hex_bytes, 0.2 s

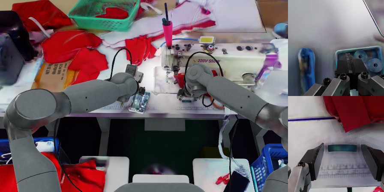R 183 978 636, 2 97 26, 100 0 -8, 58. L -42 969 681, 15 86 48, 95 0 -32, 0. Camera 990, -2 83 56, 100 2 0

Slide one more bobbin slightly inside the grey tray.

8008008008008008006B780A867814800800800FFF
